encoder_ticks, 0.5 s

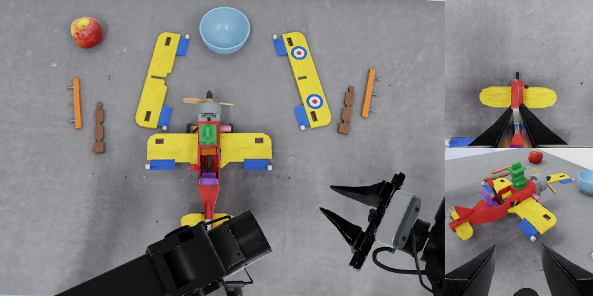R joints -9 58 30 -17 -59 -42, 260 -195 166, 49 79 -37, 85 -53 0, 42. L joints -62 99 81 -65 -11 117, 192 16 121, 20 -1 -98, -3 100 -2, 6. Camera 145 -8 766, 32 0 -95, 1 -100 0
1945,2706,2391,1857,1374,1574,42,1340,3175,2965,1307,1918,3377,6

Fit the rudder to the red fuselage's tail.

1945,2705,2391,1858,1378,1575,42,1339,3177,2964,1299,1925,3383,0
